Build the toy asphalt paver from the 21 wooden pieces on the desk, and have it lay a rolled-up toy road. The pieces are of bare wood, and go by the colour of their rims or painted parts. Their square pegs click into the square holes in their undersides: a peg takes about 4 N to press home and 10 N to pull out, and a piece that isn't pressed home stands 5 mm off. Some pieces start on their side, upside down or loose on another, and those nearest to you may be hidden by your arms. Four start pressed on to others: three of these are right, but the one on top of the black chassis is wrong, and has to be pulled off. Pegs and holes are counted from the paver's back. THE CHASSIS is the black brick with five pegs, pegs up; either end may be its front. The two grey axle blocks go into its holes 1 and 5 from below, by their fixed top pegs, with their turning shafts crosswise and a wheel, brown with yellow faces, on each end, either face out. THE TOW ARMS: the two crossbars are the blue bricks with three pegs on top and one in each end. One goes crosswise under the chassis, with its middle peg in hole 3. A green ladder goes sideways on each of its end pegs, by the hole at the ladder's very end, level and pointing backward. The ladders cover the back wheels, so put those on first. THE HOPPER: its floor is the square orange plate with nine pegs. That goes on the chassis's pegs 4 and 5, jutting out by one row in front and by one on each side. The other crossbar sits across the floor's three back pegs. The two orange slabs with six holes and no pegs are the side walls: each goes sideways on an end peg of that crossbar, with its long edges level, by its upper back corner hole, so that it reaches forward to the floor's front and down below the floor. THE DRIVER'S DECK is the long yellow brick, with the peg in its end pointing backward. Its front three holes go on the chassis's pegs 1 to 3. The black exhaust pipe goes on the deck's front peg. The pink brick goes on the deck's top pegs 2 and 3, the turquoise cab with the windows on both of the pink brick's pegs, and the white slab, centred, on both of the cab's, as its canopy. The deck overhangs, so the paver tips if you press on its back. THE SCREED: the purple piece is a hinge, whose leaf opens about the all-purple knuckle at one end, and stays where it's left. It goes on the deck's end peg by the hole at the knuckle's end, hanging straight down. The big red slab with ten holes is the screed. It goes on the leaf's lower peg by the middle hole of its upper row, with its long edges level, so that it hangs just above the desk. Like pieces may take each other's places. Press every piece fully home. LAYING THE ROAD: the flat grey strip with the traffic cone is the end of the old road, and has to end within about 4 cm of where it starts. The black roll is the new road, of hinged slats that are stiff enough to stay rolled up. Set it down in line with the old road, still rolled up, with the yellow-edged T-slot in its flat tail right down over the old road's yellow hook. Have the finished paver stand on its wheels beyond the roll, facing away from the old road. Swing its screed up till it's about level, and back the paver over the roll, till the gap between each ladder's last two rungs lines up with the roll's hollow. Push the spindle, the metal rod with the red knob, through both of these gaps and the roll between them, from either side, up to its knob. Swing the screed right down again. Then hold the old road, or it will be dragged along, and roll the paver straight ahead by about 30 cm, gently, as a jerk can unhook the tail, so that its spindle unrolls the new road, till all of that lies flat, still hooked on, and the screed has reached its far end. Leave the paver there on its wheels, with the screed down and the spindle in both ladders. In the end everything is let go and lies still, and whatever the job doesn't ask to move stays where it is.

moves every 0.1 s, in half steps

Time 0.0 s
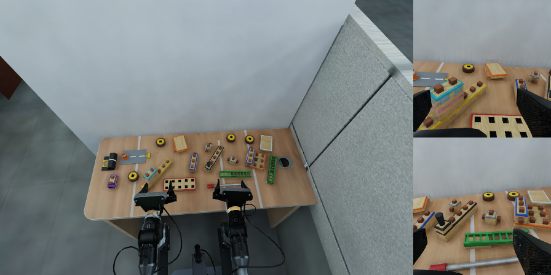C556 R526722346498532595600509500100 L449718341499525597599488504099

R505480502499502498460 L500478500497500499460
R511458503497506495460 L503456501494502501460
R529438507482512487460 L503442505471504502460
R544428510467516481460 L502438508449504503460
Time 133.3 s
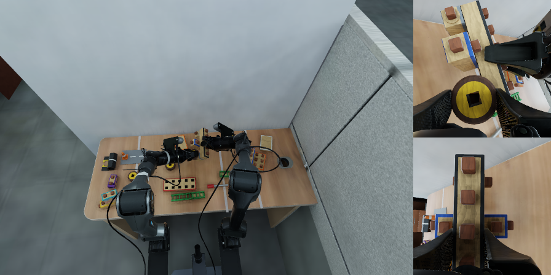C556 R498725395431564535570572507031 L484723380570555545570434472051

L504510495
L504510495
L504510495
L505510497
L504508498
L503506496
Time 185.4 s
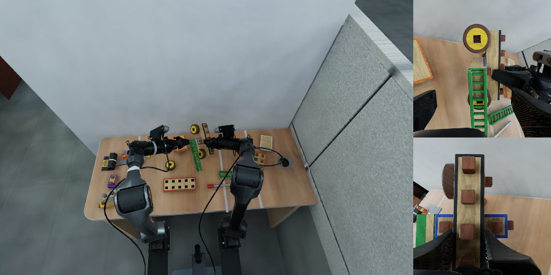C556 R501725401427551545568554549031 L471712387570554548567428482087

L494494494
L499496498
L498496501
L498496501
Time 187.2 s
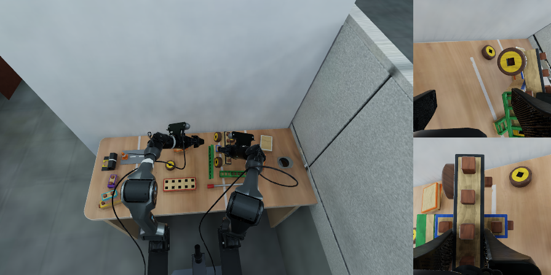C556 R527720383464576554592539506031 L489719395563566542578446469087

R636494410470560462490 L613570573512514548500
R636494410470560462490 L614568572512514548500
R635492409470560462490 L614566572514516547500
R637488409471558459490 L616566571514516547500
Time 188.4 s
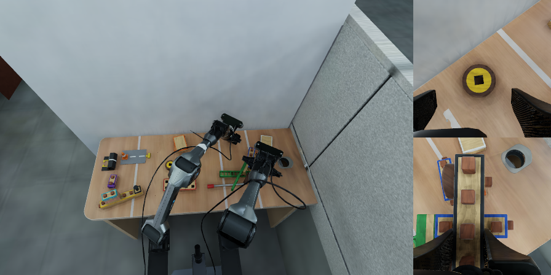C556 R559718359516593533588502452031 L531741418528587541584499445087

R514492504505500493490 L504504503
R512494505504500495490 L505506502
R506496503 L505506502
L505504502
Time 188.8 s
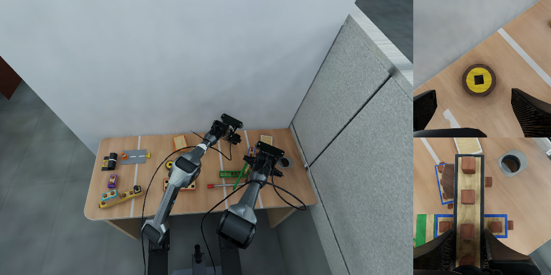C556 R561718360518592535587501451031 L531742418528587541584499446087

L505500502
L504498503
L504496503
hold
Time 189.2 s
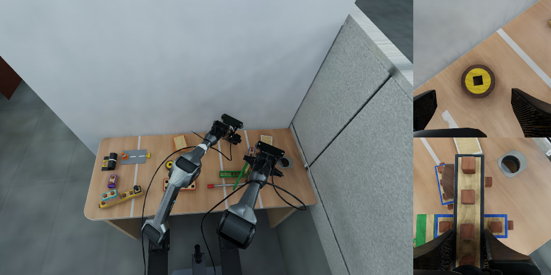C556 R561717360519592535587501451031 L531742419528587542584499445087

hold
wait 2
L504510503500492500500
L509518504497484499500
L515536515497480499500
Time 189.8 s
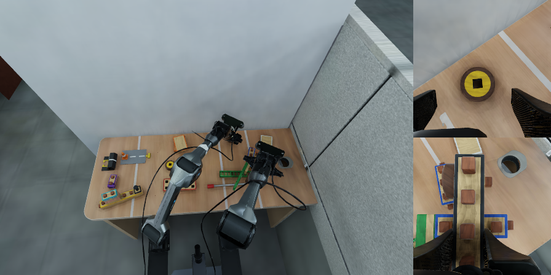C556 R561717360519592535587501451031 L532742419527586543585499448087

L518550520498482501500
L512552518496488502500
L505548513496494502500
L498528505
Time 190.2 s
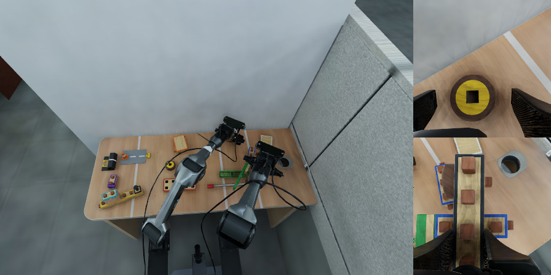C556 R561717360519592535587501451031 L535750423524586545589499455087

L496512502
L496502502
hold
L496500500
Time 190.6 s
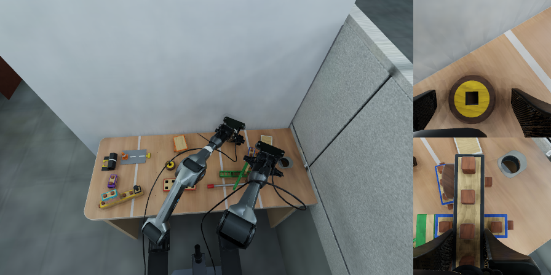C556 R561717360519592535587501451031 L535751423524586545589499455087

L495502498
L495502498
L495502498
L495502498
L496502500
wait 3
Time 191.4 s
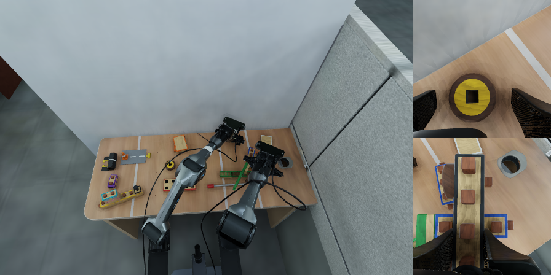C556 R561717360519592535587501451031 L535751423523587544589499455087

hold
L502500499500500500460
L502500499500500500460
L500500500500500500460
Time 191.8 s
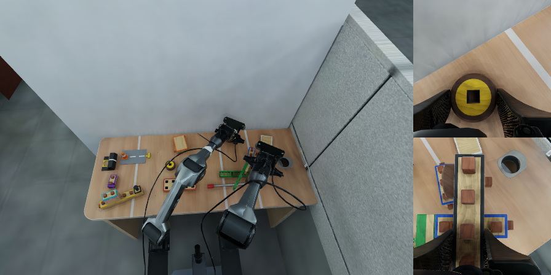C556 R561717360519592535587501451031 L535751423523587544589499455052

L500500500500500500460
L500500500500500500460
L500500500500500500460
L500500500500500500460
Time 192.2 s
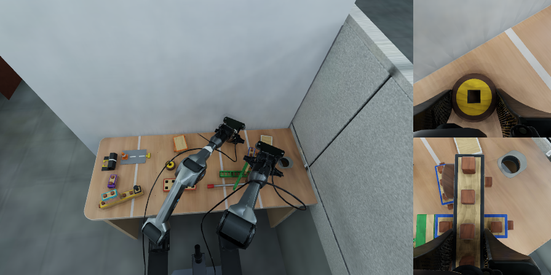C556 R561717360519592535587501451031 L535751423523587544589499455051

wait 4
L500474500
L500448500
L479406486488476474490
L462378475479454450490
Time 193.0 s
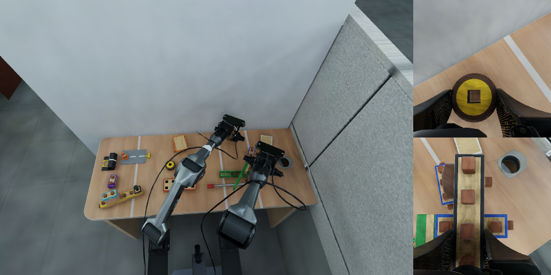C556 R561717360519592535587501451031 L535746422523587543590497457051

L444360464469432426490
L440352464465420414490
L440352464464416408490
L442354461464416408490
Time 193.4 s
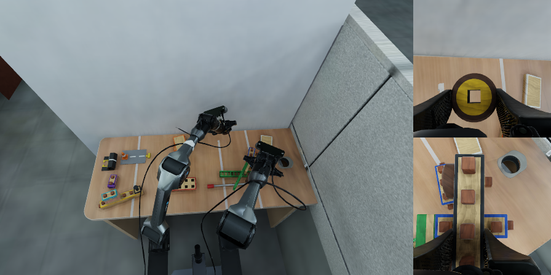C556 R561717360519592535587501451031 L522721416543580542586450508051

R488494491504516511490 L442356461464418408490
R478488480506530524490 L442356461464418408490
R456480469511558546490 L441374459456418410490
R438474461516576562490 L440394457450420411490
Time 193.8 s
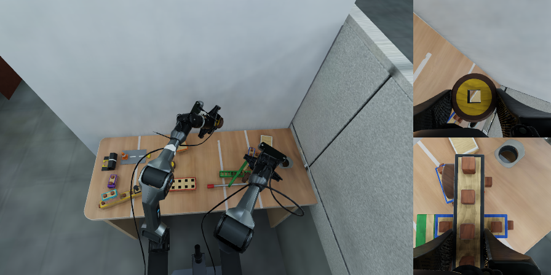C556 R559716357515592536580510440031 L513701410555567549547426549051

R426480486516586576490 L446440454435428417490
R420490512515586583490 L451478452423436421490
R415498537509586588490 L453506448414442421490
R416500550504584591490 L456518440410446422490
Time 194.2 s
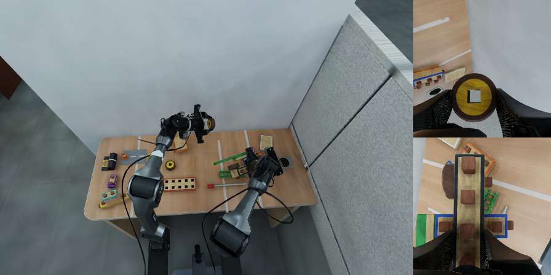C556 R547713358493590543524544413031 L502695401565560547483451585051

R416502555497582595490 L458516439410448422490
R416500555491580596490 L458512439410448422490
R415508574488576595490 L463510445410448422490
R414516590486572596490 L468510449412450422490
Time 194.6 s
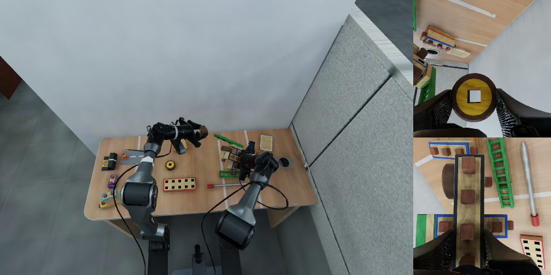C556 R535713368471582549463538415031 L494698393574553542446510583051

R419530610487566589490 L503502480441466446490
R423536622487562585490 L535496510469484469490
R436534605489552567490 L538492516489496488490
R448528585491542555490 L526498513494498494490
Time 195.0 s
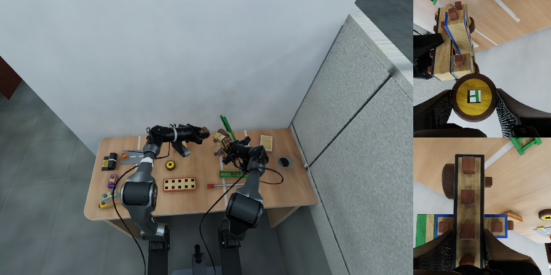C556 R525718384458571557429514431031 L497698392579548540442535574051

R467518548493524533490 L509498509
R477510521494510519490 L505500504
R484506504497502511490 L505500504
R486504499498500508490 L505500502
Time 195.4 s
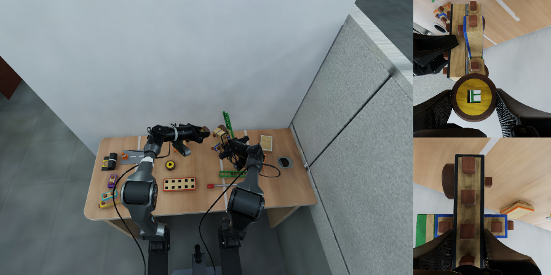C556 R522720390457567561421505439031 L497698393578548540441535573051

R486504499497500506490 L505500502
R487506498497498506490 L503498501
R489506497497498506490 L503500501
R492504498
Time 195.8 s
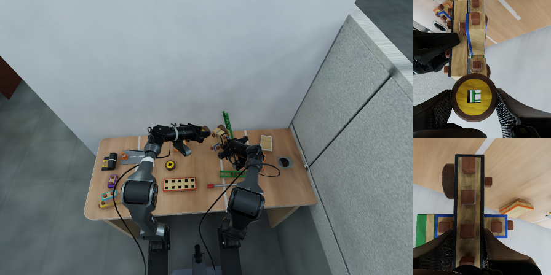C556 R522720390456566561421503439031 L498698393578547541441536572051

R494502497
R496502497
R496500497
hold
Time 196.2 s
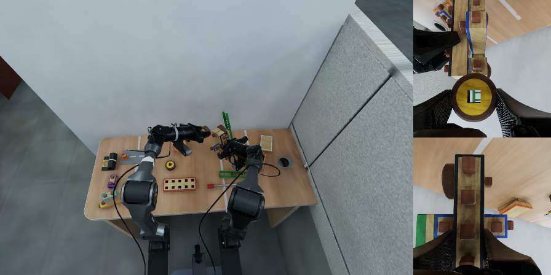C556 R521720390455566560421502439031 L498698393578547541441536572051

hold
hold
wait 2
L504514498501500497490
L507526496
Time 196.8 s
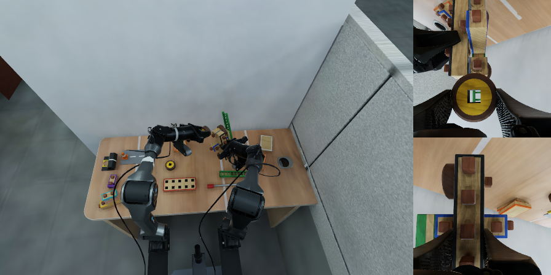C556 R521720390455566560421501439031 L498699393579546541441537572051

L512538493500500496490
L512542493500502496490
L511538494499502494490
L510532493
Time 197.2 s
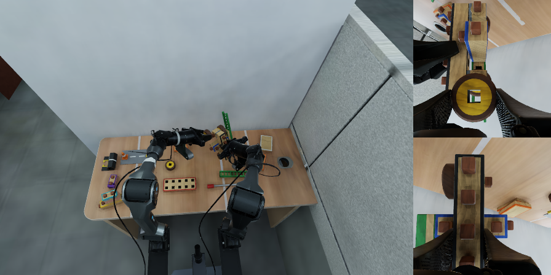C556 R521720390455566560421501439031 L500704393580544541442539572051

L508526493
L506520494501502497490
L508518498
L511516499
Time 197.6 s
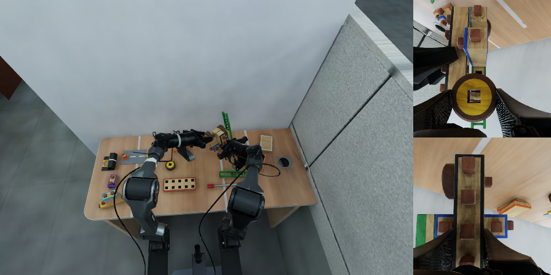C556 R521720390455566560421501439031 L501707393581543540443540572051

L513516500501500497490
L512514500
L506510499
L502506499
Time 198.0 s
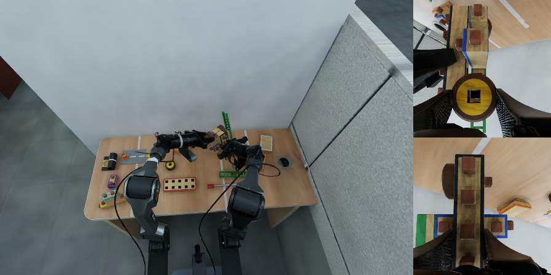C556 R521720390455566560421501439031 L503709393581541541443540572051

L500506496
L500506496
L500504496
L501504497
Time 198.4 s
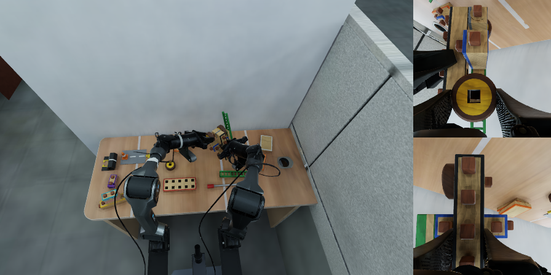C556 R521720390455566560421501439031 L503709393581541541443540572051

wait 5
L499500498
hold
hold
hold
L501498502
L504498503
L507498505
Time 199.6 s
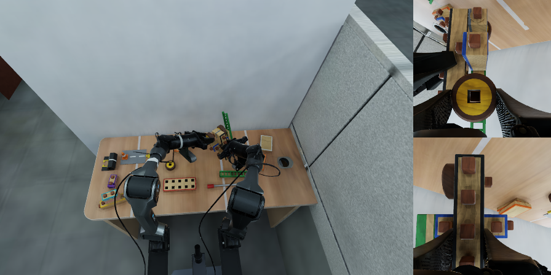C556 R521720390455566560421501439031 L503710393581542541443540572051

L508498507
L508496507
L505492509
L502490508
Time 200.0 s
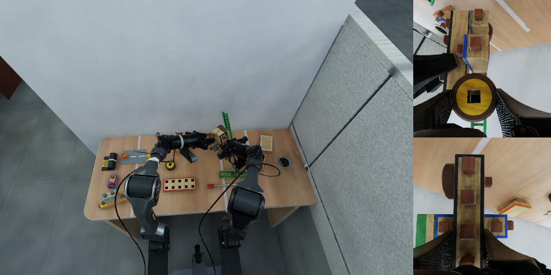C556 R521720390455566560421501439031 L504710393581542540444541572051

L502492508
L502492508
L502492508
L501492506
L501492506
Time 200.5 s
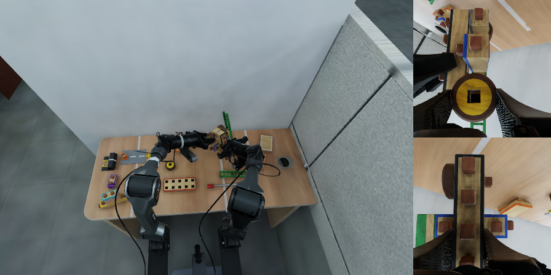C556 R521720390455566560420501440031 L504710393582542540444541572051

L500494504
L499496503
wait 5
L493498495
L483498489
L476480490501502502490
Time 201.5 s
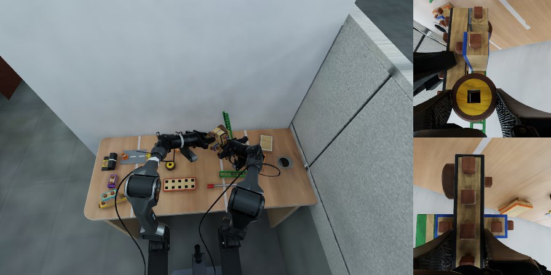C556 R521720390455566560421501439031 L504710393581542540444540572051

L476466490
L484470491
L490470490501504502490
R504500503 L492476489
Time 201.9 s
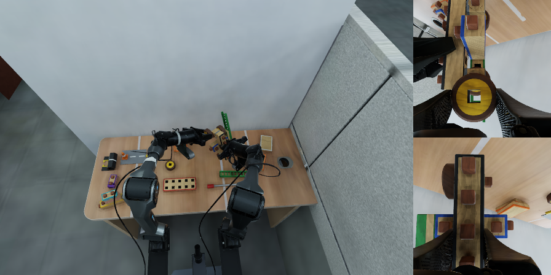C556 R520720390454566559422502437031 L501704394581541542442539572051

R504500503 L492478489
R504500503 L493480490499504503490
R504500503 L493486490
R504500503 L493488490
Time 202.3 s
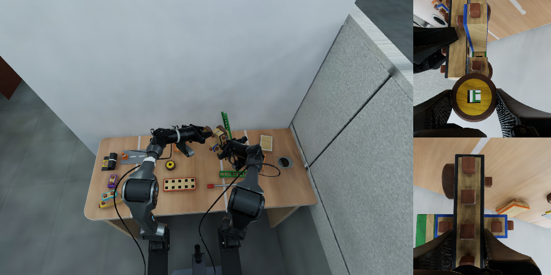C556 R520720390454566559422501438031 L500700395580541543442538572051

R504500503 L492490489
R504500503 L492488489499504503490
L493490488
L496496489
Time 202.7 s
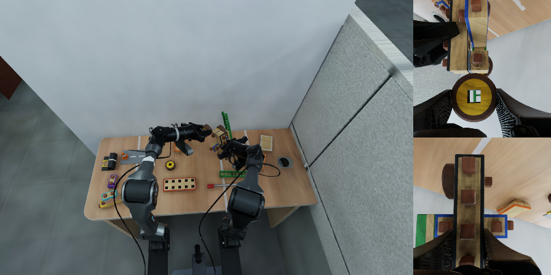C556 R521720390454566560421502438031 L500697395580541543442537573051

L496502489
L496506489
L495506487
L495506487
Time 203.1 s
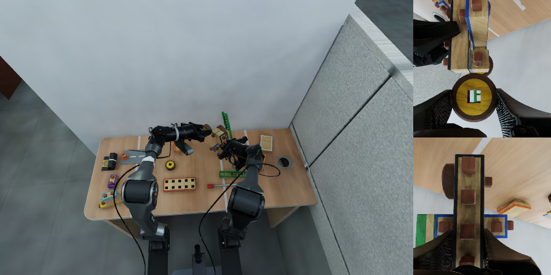C556 R521720390455566560421502438031 L499697395580542542442537573051

L497506490
L498506492
L500506496
L500506496
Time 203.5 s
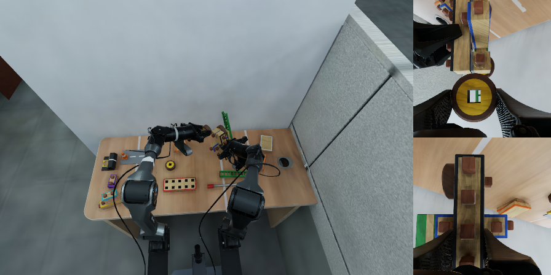C556 R521720390455566560421502438031 L499697394581542541443537574051

L499506498
L499504498
hold
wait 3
L504514498
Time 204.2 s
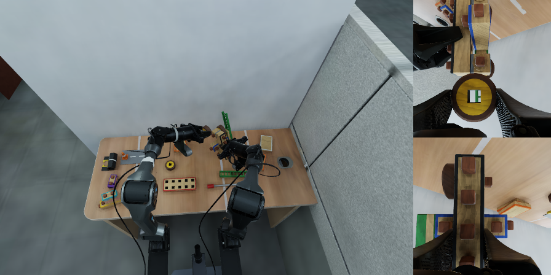C556 R521720390455566560421502438031 L499698393581543541443537573051

L505528497503500501490
L507538496
L507538501
L508534502505498502490
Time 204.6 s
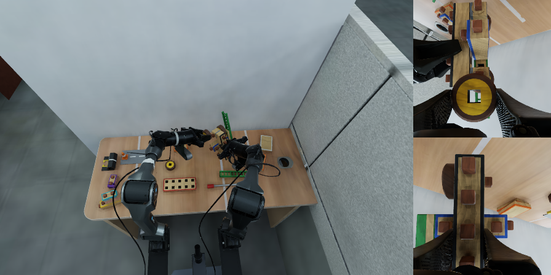C556 R521720390455566560421502438031 L499703392581543541443536574051

L511530503
L509528504
L507524505
L509522509
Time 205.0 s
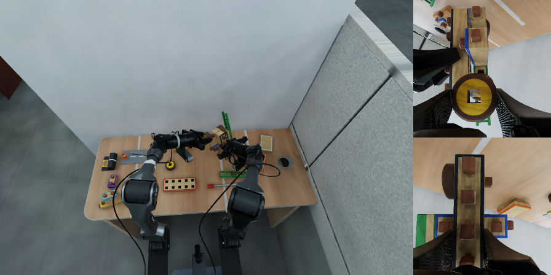C556 R521720390455566560421502438031 L500706391581542541443535575051

L513522511
L516520512501496502490
L513518511
L507514510
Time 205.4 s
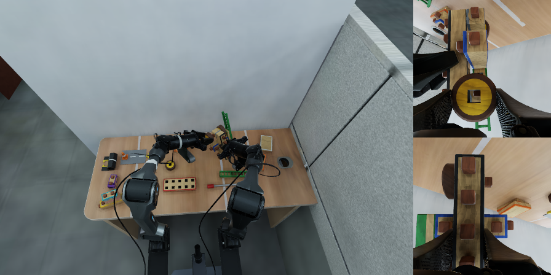C556 R521720390455566560421502438031 L502708391580543542443534575051

L504512507
L504510507
L504510507
L504508507
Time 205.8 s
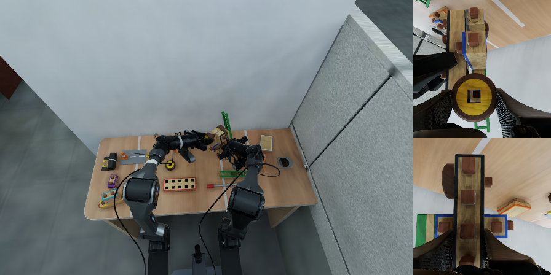C556 R521720390455566560421502438031 L502708392580543542442534574051

L503506505
L502504504
hold
hold
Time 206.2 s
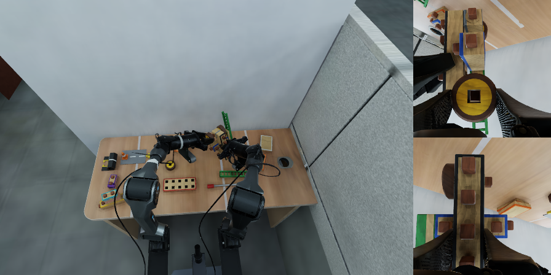C556 R521720390455566560421502438031 L502709392579543543442534574051

hold
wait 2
L500500500500502500490
L503500501
L506498503
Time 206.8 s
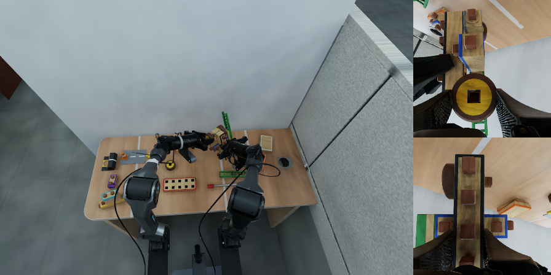C556 R521720390455566560421502438031 L503710393579543543442534574051

L510496506
L511494508
L506494506
L503494505
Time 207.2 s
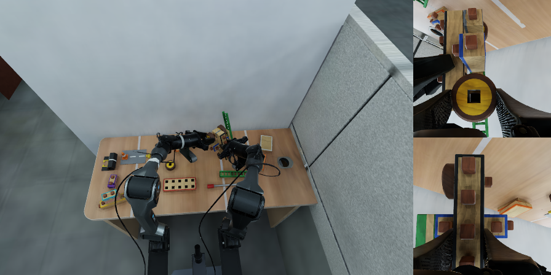C556 R521720390455566560421501439031 L504710393580543542442534574051

L502494504
L502494504
L502494504
L502496504
L501496502
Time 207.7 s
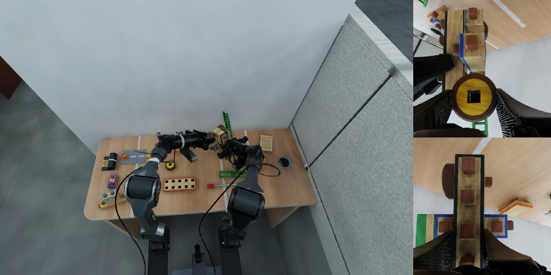C556 R521720390455566560420501440031 L504710393580543542442534574051

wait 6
L491498496
L483498489
L474482494499500498490
L470468496496502497490
L478474496
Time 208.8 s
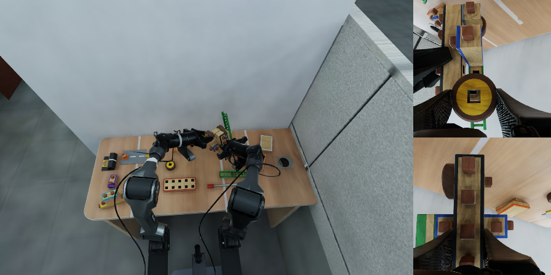C556 R520720390454566559422501438031 L501707394580543543442535574051

R504500503 L482472496496502497490
R505500504 L485476497496502497490
R504500503 L485476497496502497490
R504500503 L486478496
